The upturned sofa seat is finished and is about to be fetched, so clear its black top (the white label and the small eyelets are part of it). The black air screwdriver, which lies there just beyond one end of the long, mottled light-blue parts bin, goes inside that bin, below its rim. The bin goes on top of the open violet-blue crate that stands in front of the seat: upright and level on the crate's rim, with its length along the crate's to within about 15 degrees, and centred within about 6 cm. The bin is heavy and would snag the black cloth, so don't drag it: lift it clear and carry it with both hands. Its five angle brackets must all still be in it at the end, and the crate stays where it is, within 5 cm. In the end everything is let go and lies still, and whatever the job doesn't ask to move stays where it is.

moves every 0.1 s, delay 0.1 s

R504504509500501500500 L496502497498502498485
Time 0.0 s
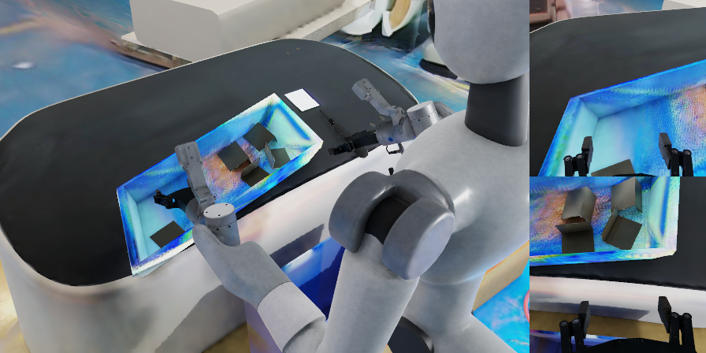C536 R551674529438557554567501575071e651666450 L449673481449526582585499553070e527670364

R509508517499502499500 L491504495496503496485
R516514530498504498500 L482505490493504494489
R519516538498505498500 L480507488492506491500
R524519546499506498500e510491523 L474507485490507490500
R525520550499507498500e510489526 L471509484488508489500
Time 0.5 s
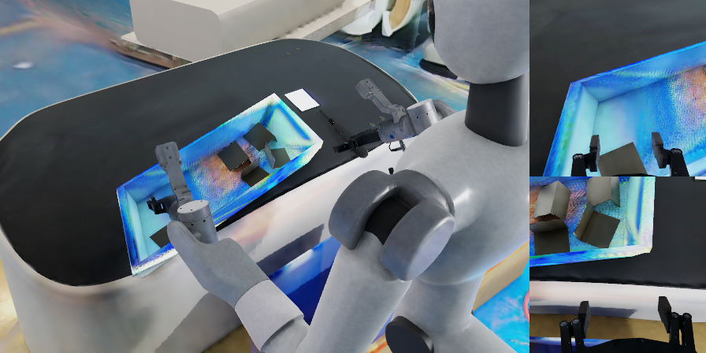C536 R558681544443560556571503570071e652664455 L443679476464544582590492544055e516666363

R529522553499507496500 L468507482488508489500
R527520552498507497500 L468507482488508489500
R527520552498507498500 L470509483488509489500
R526520551498507498500 L470509483488509489500
R524518546498506498500 L473507485490507490500
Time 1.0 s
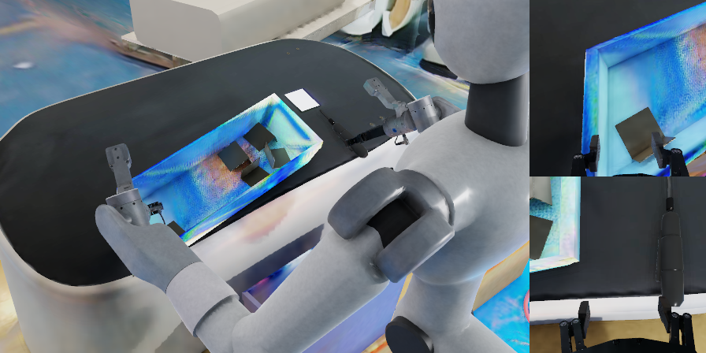C536 R572693569453565560579501561071e653660466 L429685468490566574593480531055e493653364

R520515541499505498500 L476505487491505492500
R515511531499504498500 L483504491493504494500
R510507523 L486502493495503496500
R504502512 L493501497498502498500
R502500505 L496499499
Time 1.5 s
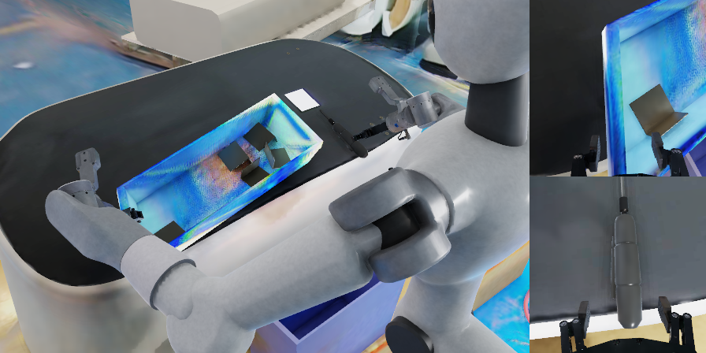C536 R579698583458567561583501556071e650657474 L422687463502574567593473527055e481640369

hold
hold
hold
R497507506
R493513513500501500500
R489517517
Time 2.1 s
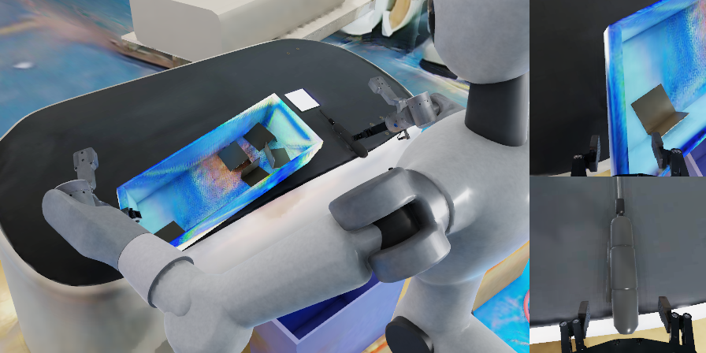C536 R579701586458567562583500556071e648656477 L421687463502574567593473526055e481640369

R485519518
R486518518
R487515516
R488513514
R489512512
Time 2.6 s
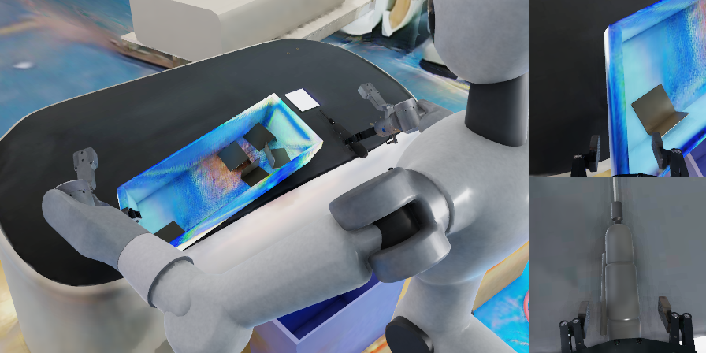C536 R573710594459567562583500555071e640655483 L421687463502574567593473526055e481639369

R493506506500500500460
R496500501500500500460
R498500500500500500460
R500501500500501499460
R500501500500501500460
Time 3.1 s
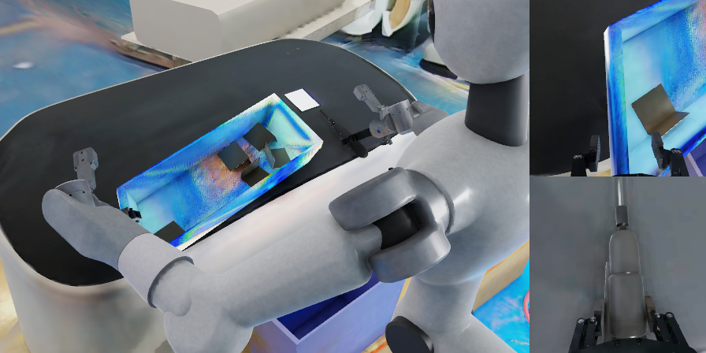C536 R571711596459567562583500555042e636654485 L421687463502574567593473526055e481639369

R500500500500500500460
hold
R501491498
R503481497
R504464497
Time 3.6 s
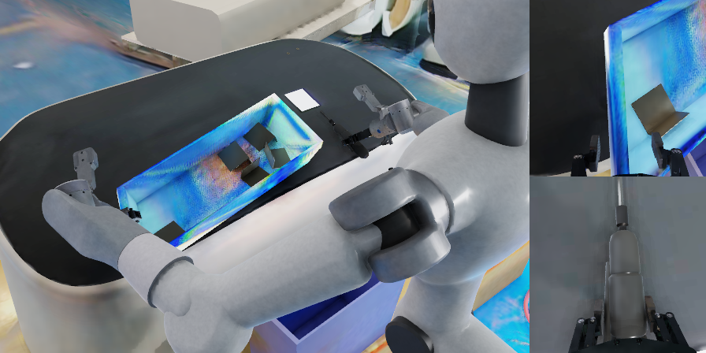C536 R572711593460569560583501556042e638654484 L421687463502574567593473526055e481639369

R504447500503501501490
R504444499503500502490
R503447498503500502490
R503457500
R501465501
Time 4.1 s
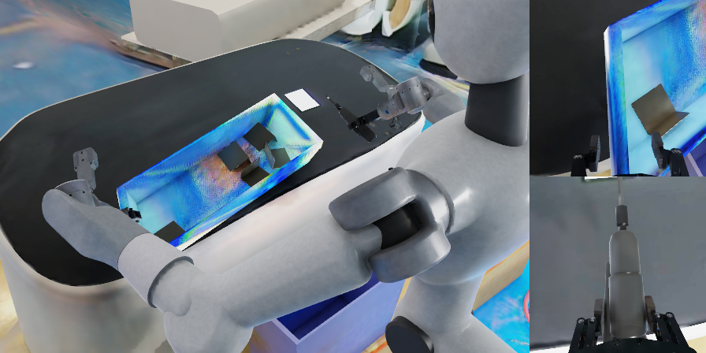C536 R575691591460569561583500555042e643653483 L421687463502574567593474526055e481639369

R500479502
R500487504
R500491504
R499490504
R499490504
R499490504
R499490504
R499490504
R489490497502497501490
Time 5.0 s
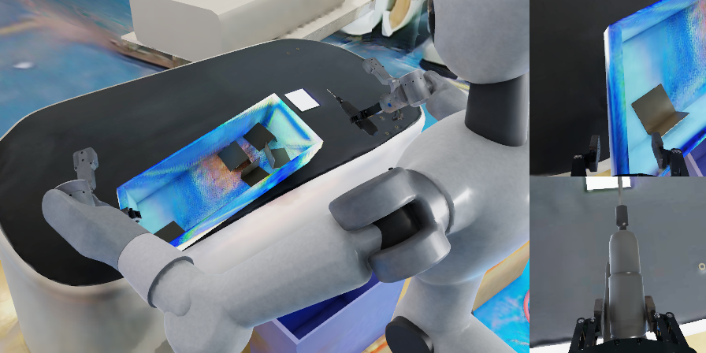C536 R575687590460568561583500555042e644653483 L421687463502574567593474526055e481639369

R479492489502493500490
R463495477502488499490
R455495471503486497490
R447494466503484497490
R444494464503483498490
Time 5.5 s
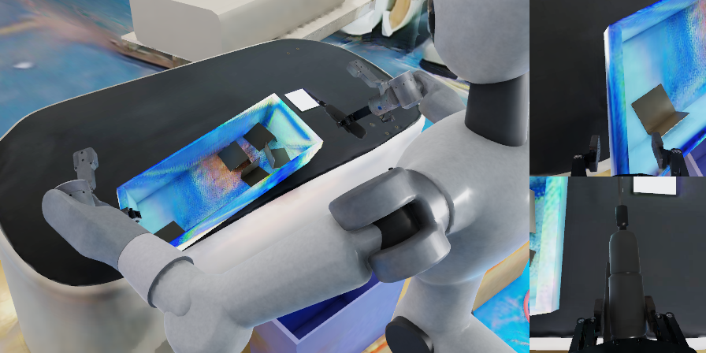C536 R558686579451568554571495570042e643652484 L421687463502574567593474526055e481639369

R442494462503483498490
R442494463503483498490
R441493462503482498490e484489515
R441492463504482498490e480488516
R444492466504483497490
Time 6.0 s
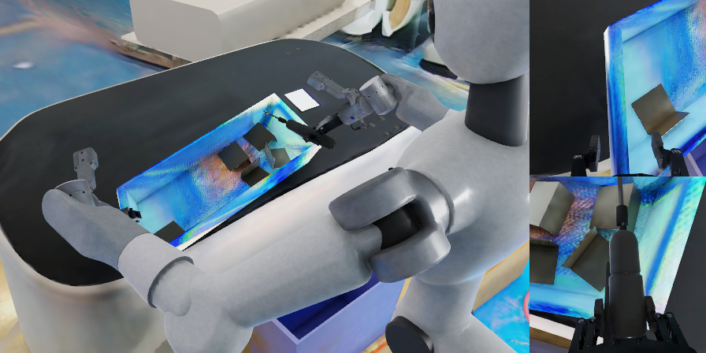C536 R530686559440570539545489589042e635650489 L421687463502574567593474526055e481639369

R443492466503483497490
R440492462503482498490
R440491463504483499490
R440492462503483498490
R440492461503482498490
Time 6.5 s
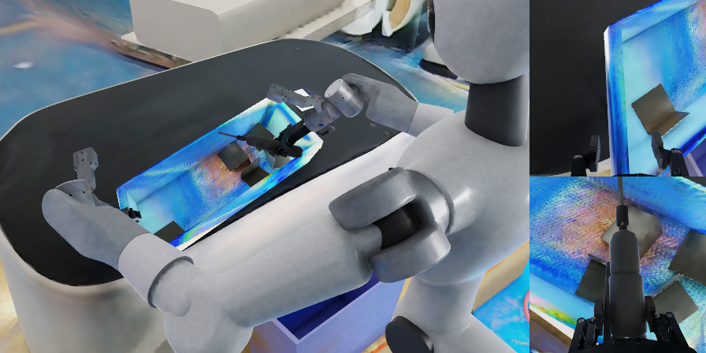C536 R503686540435573523516483597042e619644494 L421687463502574567593474526055e481639369

R439491462503482498490
R440492463503483498490
R444505469503485498490
R448518475503487499490
R465534488502492499490
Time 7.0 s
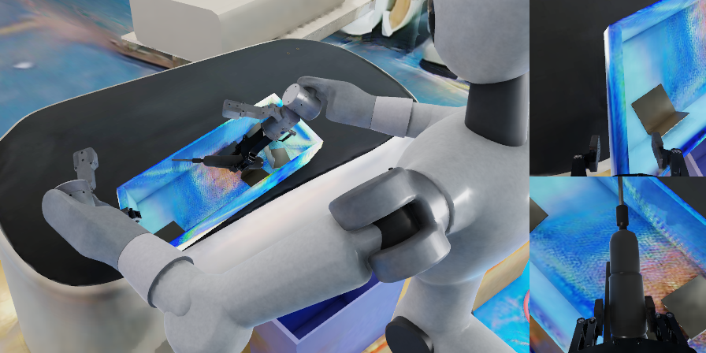C536 R476691525434575508487479597042e597636493 L421687463502574567593474526055e481639369

R477541497501496499490
R488536502
R492525501
R492511499
R494505498
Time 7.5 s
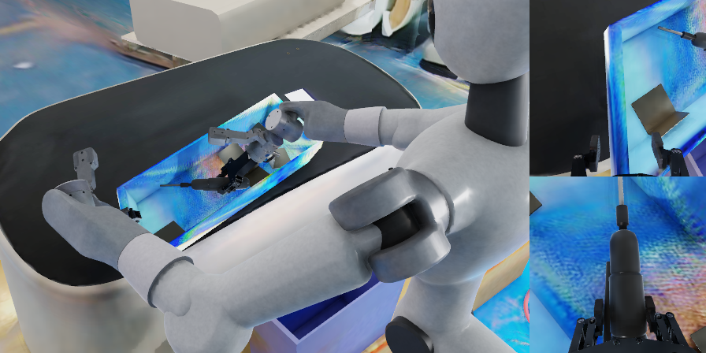C536 R471707526435575506484479596042e582633485 L421687463502574567593474526055e481639369

R494502498
R495501498
R495499498
R496499498
R496498498
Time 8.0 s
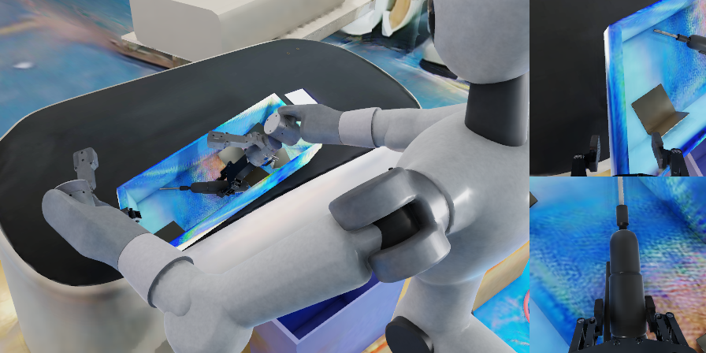C536 R470709526435575506484479596042e579632482 L421687463502574567593474526055e481639369

R496497498
R496496498
R496496498
R496497498
R496497498
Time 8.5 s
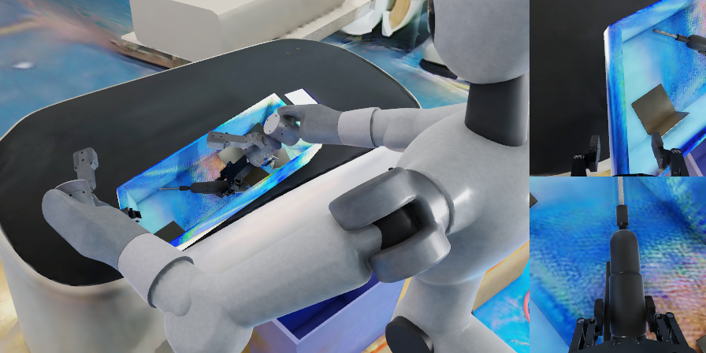C536 R470709526435575506484479596042e578631482 L421687463502574567593474526055e481639369

R496497497
R496497497
R497497498
R497498498
R497498498
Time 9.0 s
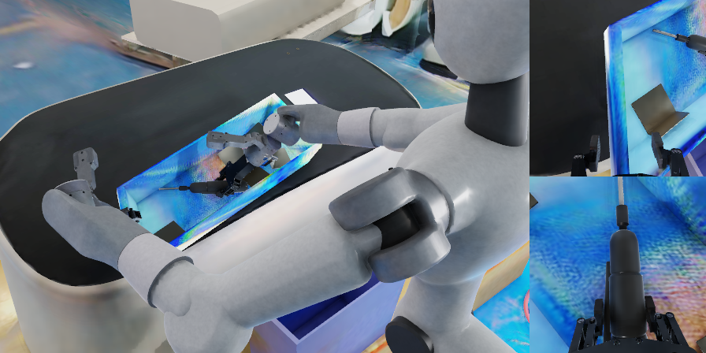C536 R470709526434575506484479596042e578631482 L421687463502574567593474526055e481639369

R498498499500500501515
R497497498500499501515
R498498498500500500513
R502504499
R504493497
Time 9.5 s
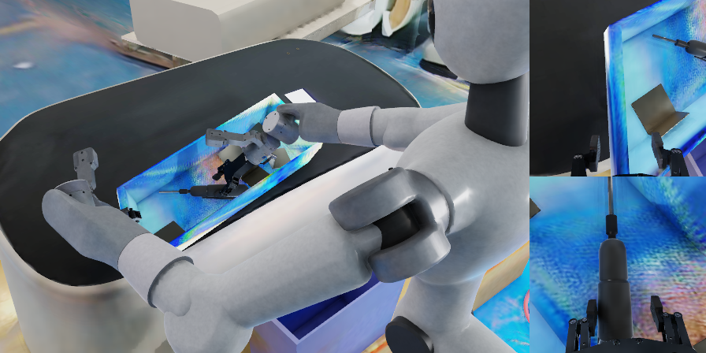C536 R468707526433574506484478596056e580631484 L421687463502574567593474526055e481639369

R506483495
R511468495
R514459494499501500500
R524456505496506501500
R535460515494511502500
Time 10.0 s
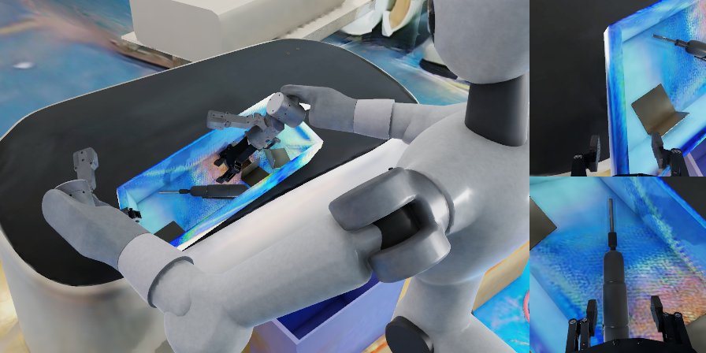C536 R473687523433574506487481597056e594635492 L421687463502574567593474526055e481639369

R545477531491516502500
R549493538489518503500
R551506543488520503500
R551511543487520503500
R551513542487520502500
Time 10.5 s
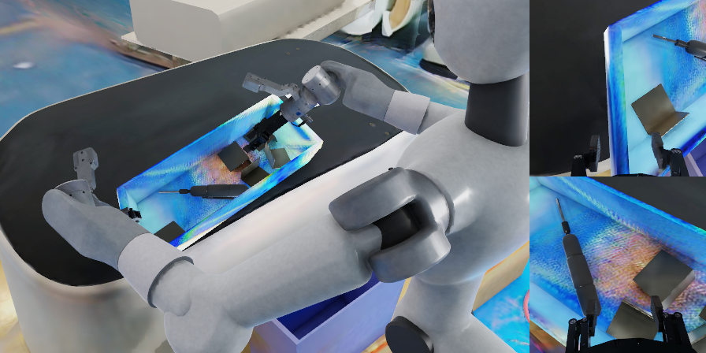C536 R495678542430570514519499598056e612640496 L421687463502574567593474526055e481639369

R550511542488520502500
R549510541487520503500
R550511541487520503500e521505499
R550512541487520503500e519502500
R551511543488519502500
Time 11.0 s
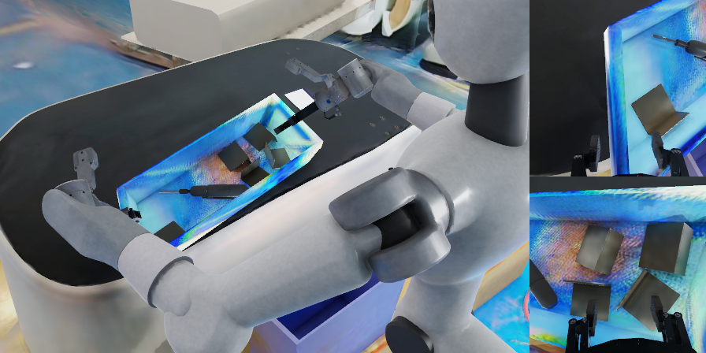C536 R519679565431568525551522583056e622644495 L421687463502574567593474526055e481639369

R546510538488517502500
R541510534489516502500
R530509524491512501500
R522509516493509501500
R510506507496504500500
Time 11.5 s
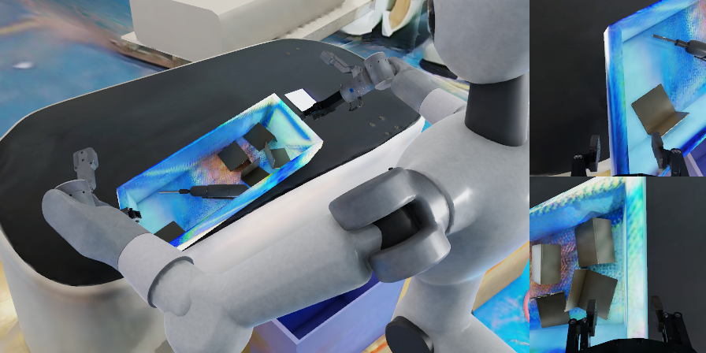C536 R537681581435569531568536564056e625644495 L421687463502574567593474526055e481639369

R504506499
R500506496
R501507497
R501507497
R501507497
R501507497
R501507497
R501506497
R501506497
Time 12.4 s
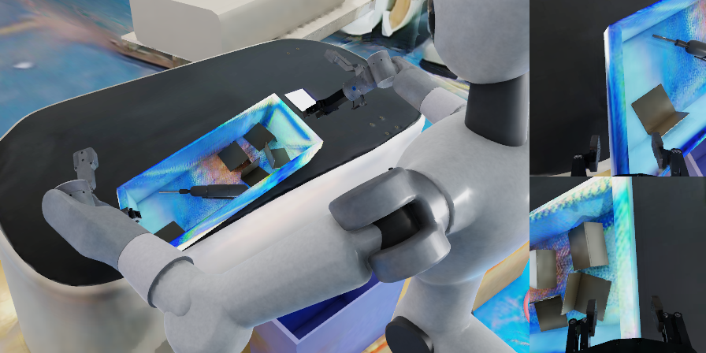C536 R537681581435570531569537563056e625643495 L421687463502574567593474526055e481639369

R501505497
R500505497
R500505497
R501505498
R501505498
R501505497
R500505497
R500505498
R501505498
R500504498
R500504497
R500504497
R500504497
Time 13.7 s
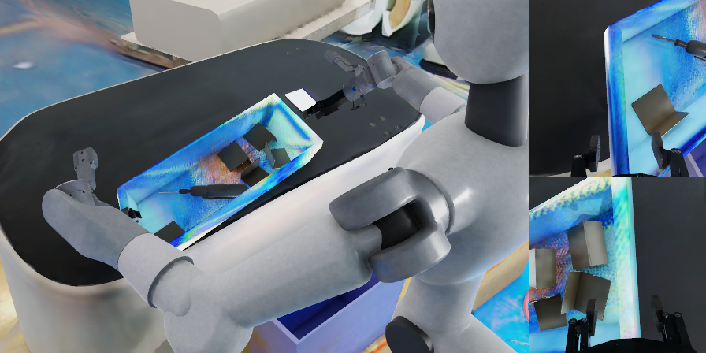C536 R537681581435570530569537563056e625643495 L421687463502574567593474526055e480639369

R501505498
R501505498
R500504498
R500503498
R500503498
R494510501 L499508507
R489517504 L499516513
R483520505 L501521520
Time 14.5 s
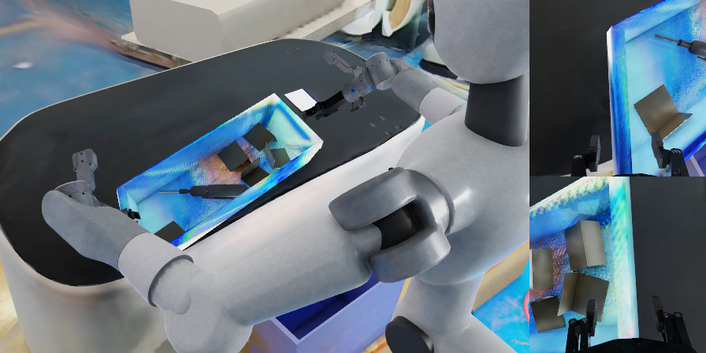C536 R536685582436570530569536562056e623642496 L421690466502574567593474527055e481639372

R482520507 L500522521
R482518506 L501520520
R483516505 L502518518
R485514503 L502515516
R486513502 L502514515
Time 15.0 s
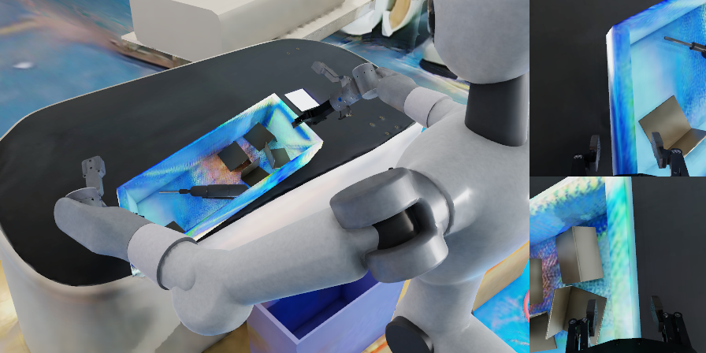C536 R528693586436570530569537562056e614638498 L421700474502574567593474527055e482639382

R491508501500500500460 L501508509500499500460
R495502499500500500460 L501502504500499500460
R499501498500500500460 L501499502500500500460
R500502498499500500475 L501501501500500499474
R499502497499500500483 L501501500500500500483
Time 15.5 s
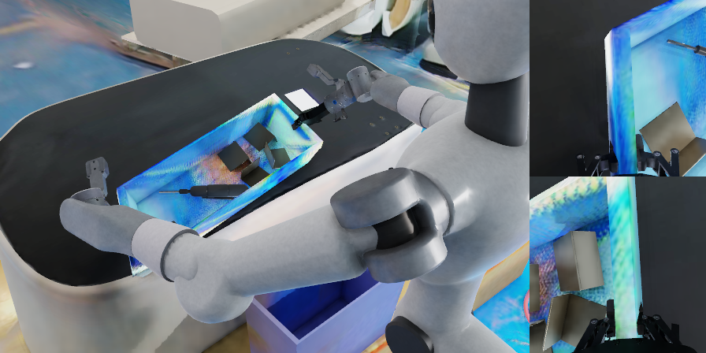C536 R526694587436570531569536562019e610636499 L421701477502574567593474527017e482638386

R499502497499500500483 L501501500500500500483
R499502497499500500483 L501501500500500500483
R499502498
R499502497
R499502497
R499502497
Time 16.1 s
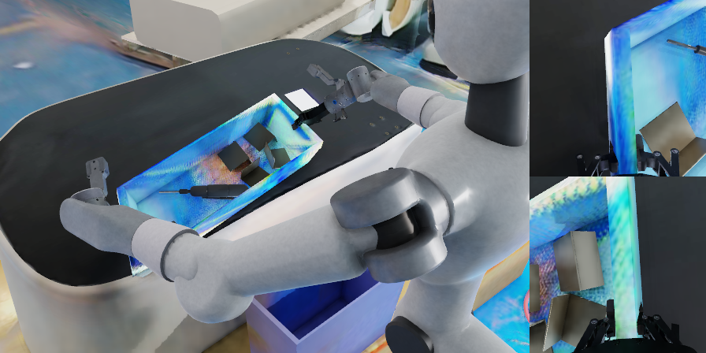C536 R527694587436570531570536562019e610636499 L421701477501574567593474527017e482638386

R497496499500499501490 L499495503
R494490501 L498490507501500501490
R493483502501499502490 L497483509
R491475503502500503490 L496476510503500502490
R491466503503500504490 L497466510504501502490
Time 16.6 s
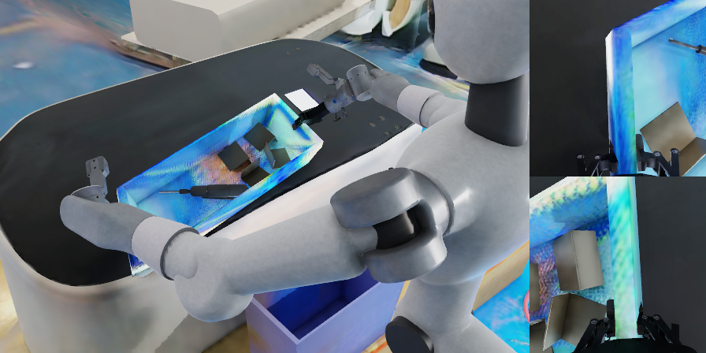C536 R527694587437572531570535562019e611635499 L421700476501576565592474528017e482637386

R490455503503499505490 L498458509504501502490
R490455504503499505490 L498459508505501502490
R490460503503499505490 L498464509505501502490
R490470503502499504490 L499475508504501501490
R490477503502499505490 L499481508504501501490
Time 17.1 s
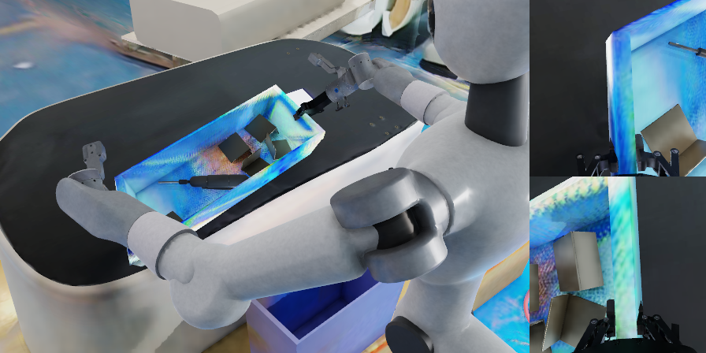C536 R528685586437572531570535562019e613636499 L421691476500575566593475528017e481637383

R489479503502499505490 L498483508504501501490
R489479503503499505490 L498483508504501501490
R489478504503499505490 L498483508504501501490
R489479504502499505490 L498483509504501501490
R489479504502499505490 L498483509504501501490
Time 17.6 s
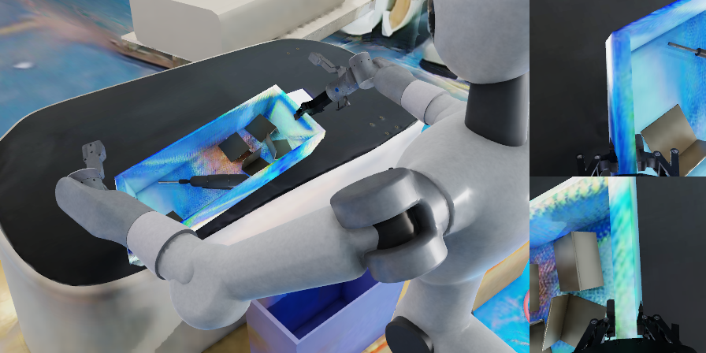C536 R528685586437572531570535562019e613636499 L421691476501575566593474528017e481637383

R489478504503499504490 L498483509504501502490
R489477504503499504490 L497483509504501502490
R488477504503499504490 L498483509504501502490
R488477504503499505490 L498483509504500501490
R489478504503499505490 L498483509504500501490
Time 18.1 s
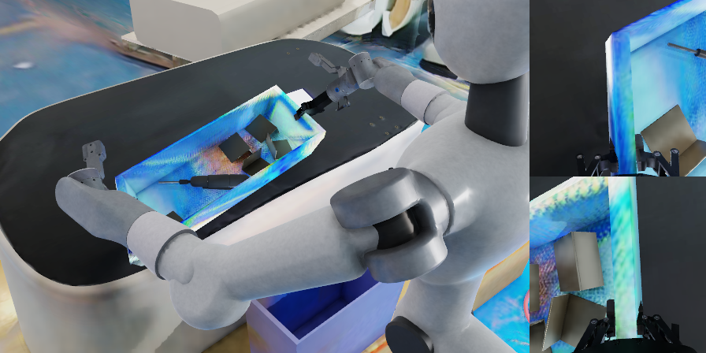C536 R528685586437572531571535562019e614637499 L421691476501575566593474528017e481638382

R497479499502500504490 L505484506503501501490
R505481495502500504490 L512485503502502501490
R516485490501500504490 L521487499502503500490
R523488486500500503490 L526488497502503500490
R530490482499501502490 L532489494501503499490
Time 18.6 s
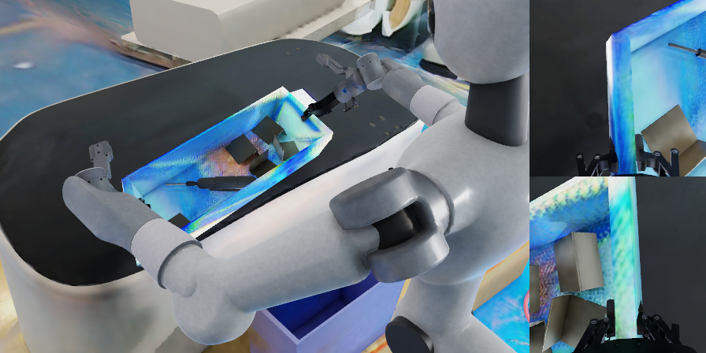C536 R537685582439573530572535560019e623643495 L428691473502577564593474528017e483642376

R535491480499501502490 L536488493501503499490
R537492478499501503490e544515484 L538489492501503499490
R538493477499502502490e546510483 L538489492501504499490
R540494477499501501490 L540490491501504499490
R540494477499501502490 L540490491501504499490
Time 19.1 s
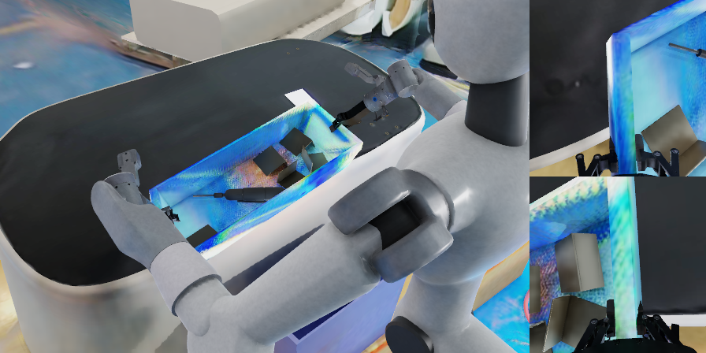C536 R559688570442576529575536555019e642650486 L447692465507580560593472526017e488648363

R540494477499501502490 L540490492501504499490
R539495476498501501490e546495480 L540492490500504499490
R540496475498501501490 L541494489499504499490
R540496476499501501490 L541494490499504499490
R540496476498501501490 L541494490500504499490
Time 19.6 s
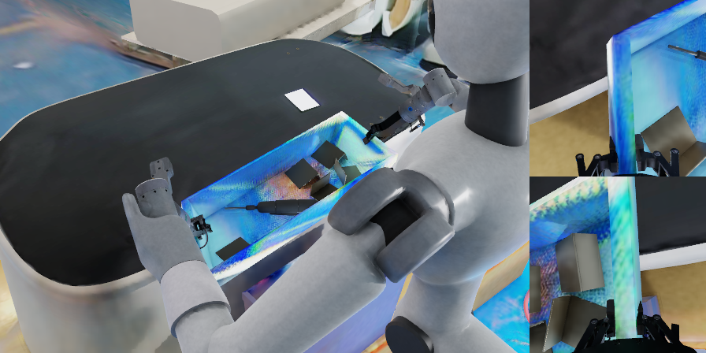C536 R582691558445579527578537550019e662649475 L466693457512582555592470524017e488645349

R540496475498501501490e546477477 L541495490500504499490
R539499476498501501490e546472477 L540497491500503498490e504494482
R539502476498501500490 L540498491500503498490e504496484
R534511478 L536508493500503499490
R529519480499501501490e526476479 L532516495501503499490
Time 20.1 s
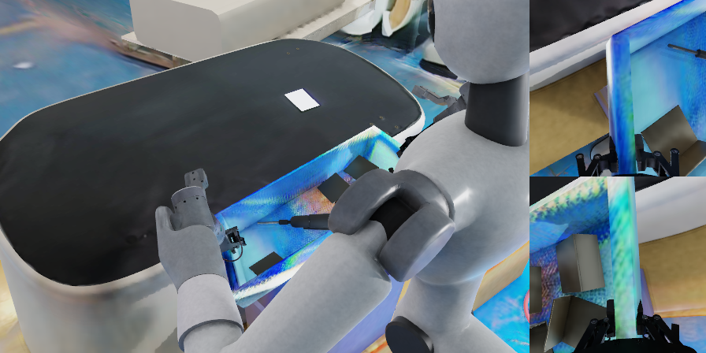C536 R605696546449582525581537546019e679641463 L485697449517585550593469521017e490643340

R519528485e520477490 L523526498e499494492
R511533490499499500490 L518531500501502498490e496493496
R501535495 L509533503
R495534499 L503533507
R491531505502500503490 L501532510504500500490
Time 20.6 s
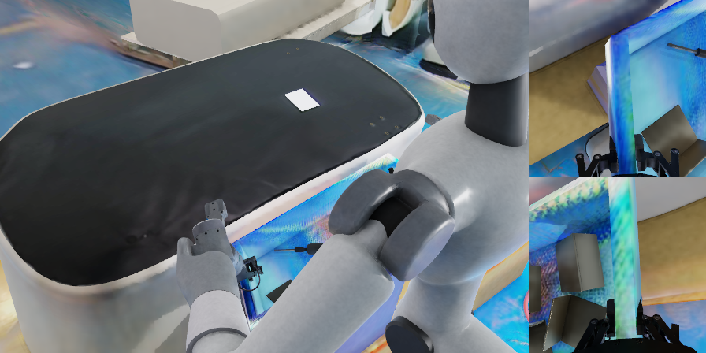C536 R613717540451584524582536544019e684637459 L492717445519586548593469520017e492643338

R490531505501500503490 L502532510504500499490
R490528505501500504490 L502530509503500499490
R490524506502499504490 L502526510
R489516508502499504490 L501517511503500500490
R488509508502500503490 L500510511503500500490
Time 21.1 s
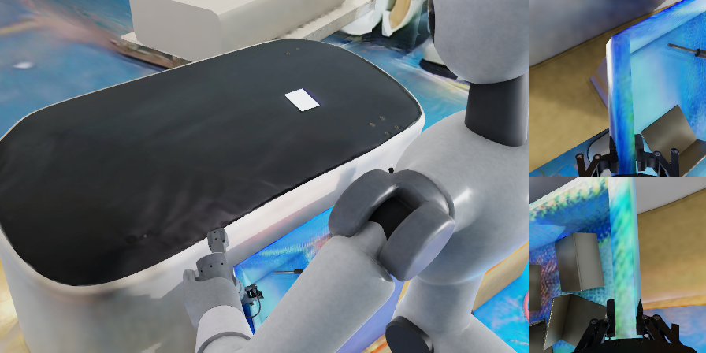C536 R614735539451584523582536544019e680641461 L492736445518586548593469521017e494648341

R488499508502500503490 L500500512504500500490
R489492507502500504490 L500493512504500500490
R490490507502500504490 L501490512504501499490
R490490506502500503490 L501491512504501499490
R490490506502499503490 L501491512504500500490
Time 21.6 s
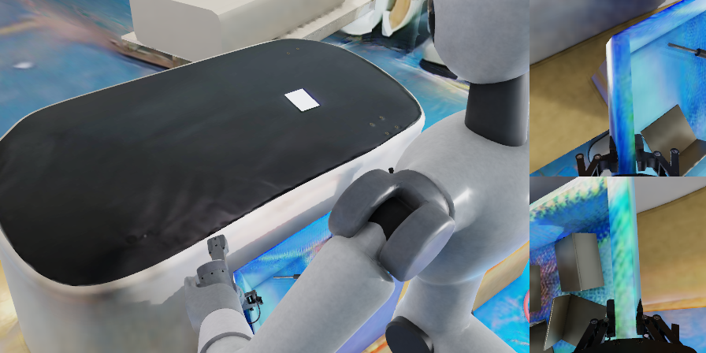C536 R613738540451584524582536544019e679643462 L492738445519586548593468521017e494649343

R490490506502499504490 L501490512503500500490
R491490506502499504490 L501490512503500500490
R491490506501500503490 L502489512504501499490
R491493506501500503490 L501492511504501499490
R492495506502500503490 L501494511504500500490
